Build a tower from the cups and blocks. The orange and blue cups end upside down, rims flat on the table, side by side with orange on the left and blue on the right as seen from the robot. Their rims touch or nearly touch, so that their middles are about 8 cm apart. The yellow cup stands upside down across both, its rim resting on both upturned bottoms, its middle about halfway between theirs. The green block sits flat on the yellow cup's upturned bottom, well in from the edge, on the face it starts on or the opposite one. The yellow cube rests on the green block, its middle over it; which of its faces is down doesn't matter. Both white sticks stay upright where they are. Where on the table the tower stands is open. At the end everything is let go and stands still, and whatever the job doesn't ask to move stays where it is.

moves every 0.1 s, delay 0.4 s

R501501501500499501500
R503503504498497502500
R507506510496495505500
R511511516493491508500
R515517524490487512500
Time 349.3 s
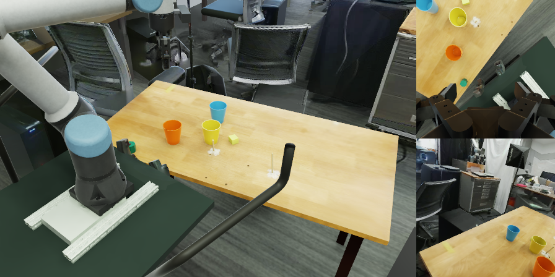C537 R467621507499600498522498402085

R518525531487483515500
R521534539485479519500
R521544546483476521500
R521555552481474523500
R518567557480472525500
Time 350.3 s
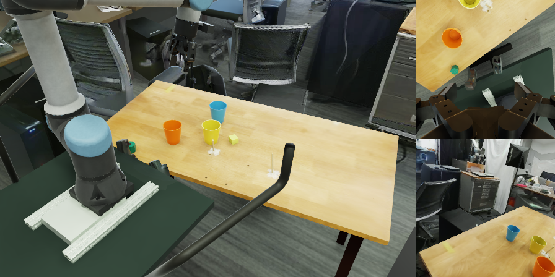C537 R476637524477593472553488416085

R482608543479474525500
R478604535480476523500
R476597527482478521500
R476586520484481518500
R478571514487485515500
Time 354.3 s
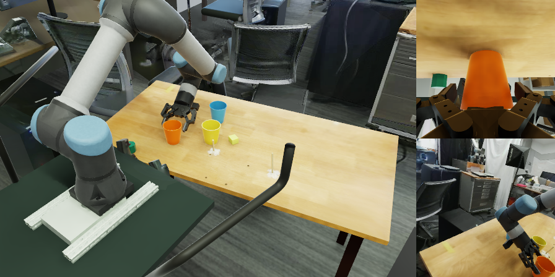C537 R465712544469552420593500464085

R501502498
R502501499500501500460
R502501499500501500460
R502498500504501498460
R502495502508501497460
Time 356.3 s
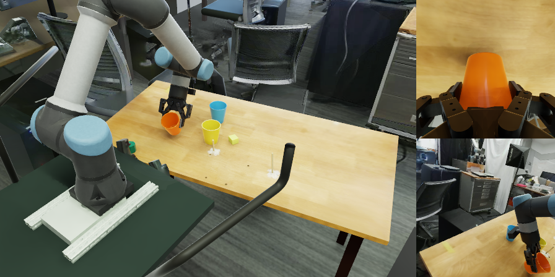C537 R464711551481586452593500463067

R501495517517500493490
R501492518519500493490
R501489520521500492490
R501489518519500492490
R501486519522500491490
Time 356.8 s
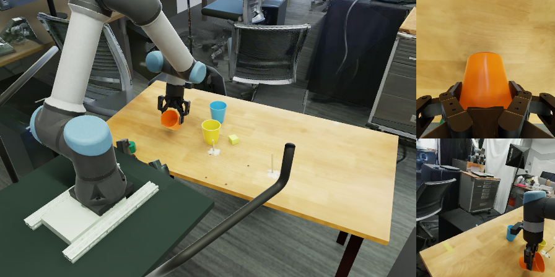C537 R464710556489595471593500463067

R501485520524500490490
R502486518521500492490
R502486517521500492490
R502486517520501492490
R502489513515501494490
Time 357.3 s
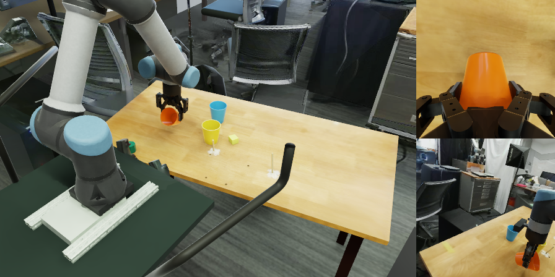C537 R464709561496599491593500463067

R502491509510501496490
R503493506506500497490
R503494504504500498490
R503495503
R503496502
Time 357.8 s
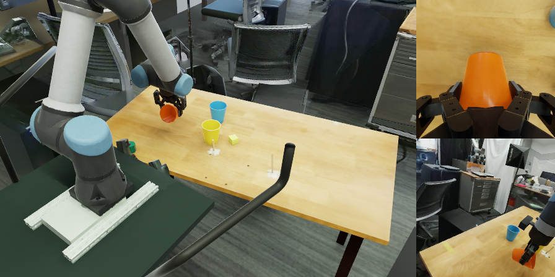C537 R463706566504599511593500464067

R502496502
R502497501
R501498501
hold
hold
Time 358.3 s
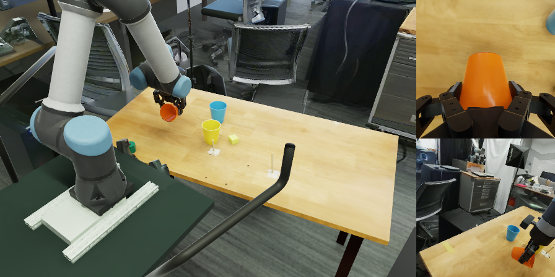C537 R464705567506599515593500464067

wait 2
R500507500502500500490
R500513500504500499490
R500519500506500498490
R500523500508500497490
R499525499509500496490
R499526499509500496490
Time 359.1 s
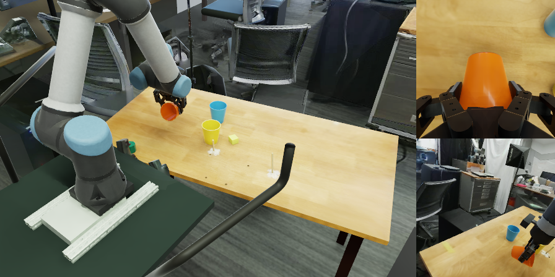C537 R464704567506599516593500463067

R499522499507500497490
R499521499509500496490
R499520499511500496490
R499517499510500496518
R499514499509500497518
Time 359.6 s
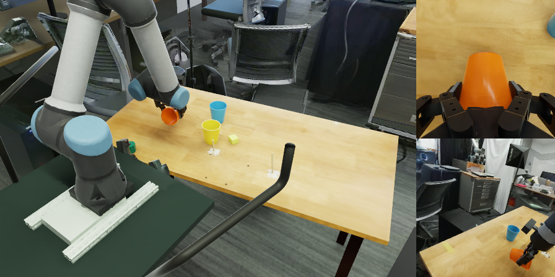C537 R464710568510597524593500463067

R499510499503500499518
R499507498499500501518
R499506497489500504516
R499506497482500508500
R498505497476500510500
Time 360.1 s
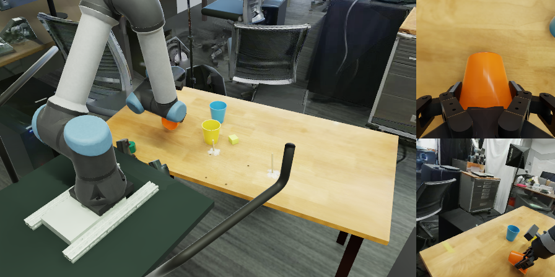C537 R464715568514593534593500463068

R498504497472500511500
R497503497470500512500
R497502497469500512500
R497501497468500512500
R498501497468499512500
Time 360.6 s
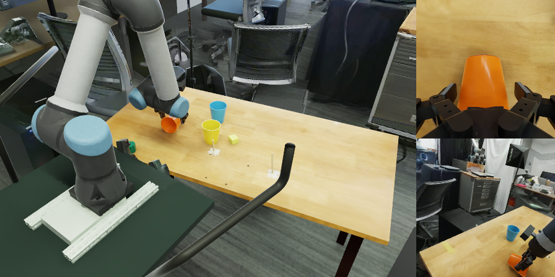C537 R464717567509597522593500463085

R497501497468499513500
R497502497468499513500
R497503497468500513500
R497503497468500513500
R497503497468500513500
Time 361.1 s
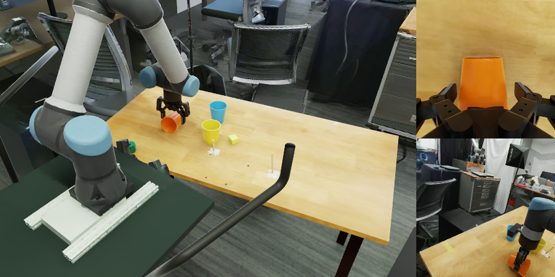C537 R464718566496599490593500463085

R497503497468500513500
R497503497468499513500
R497503497468499513500
R497503497472499511460
R497503498476499509460
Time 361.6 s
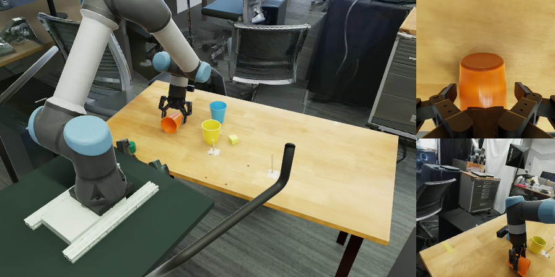C537 R464718566483590459593500463085

R498503498483499506460
R498503499489500504490
R498503499494500502460
R498503499497500501460
R498501500502500499460
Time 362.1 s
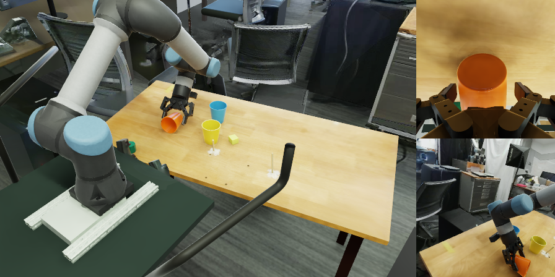C537 R464719565474571434593500463079

R498498500507500497460
R498493504514499494490
R499488508520499492490
R499488509519500492490
R500487513522500492490
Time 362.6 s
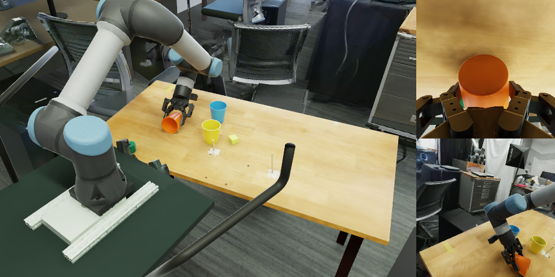C537 R464718565472566430593500463066

R500487516523500491490
R500489515521500492490
R501490518522500491490
R501490520524500490490
R501492518521500492490
